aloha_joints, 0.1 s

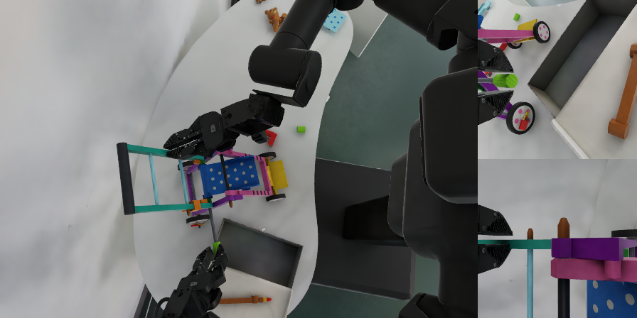R joints -64 -45 75 -122 87 -23 57, 520 8 261, 80 35 -49, -40 92 0, 12. L joints 43 156 -8 -111 -74 16 39, 377 209 168, -6 -58 -81, 86 38 -33, 25. Camera 329 160 963, 5 -23 -97, -98 -21 0
[0.751, 2.731, -0.139, -1.931, -1.289, 0.281, 0.681, 0.23, -1.118, -0.781, 1.306, -2.130, 1.515, -0.393, 1.002, 0.11]

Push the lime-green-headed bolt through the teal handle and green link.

[0.745, 2.719, -0.158, -1.934, -1.307, 0.290, 0.687, 0.31, -1.118, -0.781, 1.306, -2.130, 1.515, -0.393, 1.002, 0.00]
